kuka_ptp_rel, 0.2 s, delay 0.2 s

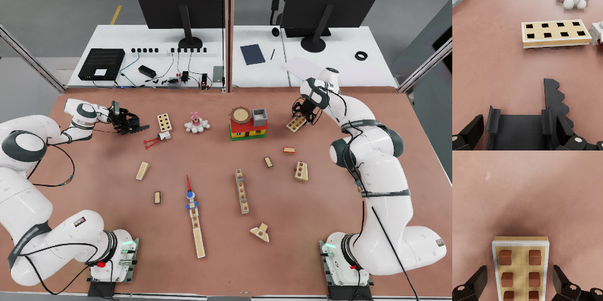R joints 12 65 -17 -57 29 108 37, 723 -443 15, -17 19 -97, -72 -69 -1, 83. L joints 43 60 -34 -86 -20 134 112, 708 590 18, 21 -67 -71, -96 -29 -1, 88. Camera 1 -1 1046, 44 1 -90, 1 -100 -1

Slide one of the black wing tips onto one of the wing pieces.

R: PTP_REL {A1 -0.26, A2 0.50, A3 -0.04, A4 1.16, A5 -0.08, A6 -1.09, A7 0.23}
R: GRIP(43.3)
L: GRIP(49.1)
